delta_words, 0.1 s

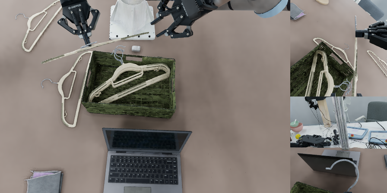R -153 463 395, 30 60 -74, -95 16 -26, 2. L 61 426 428, -67 74 5, -46 -47 75, 36. Camera 824, 5 91 42, 100 -5 0

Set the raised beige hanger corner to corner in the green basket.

R right 107 up 31 near 1 tipnear 9 ccw 12 tipleft 3 close 2 L right 1 up 1 near 2 tipaway 0 close 1
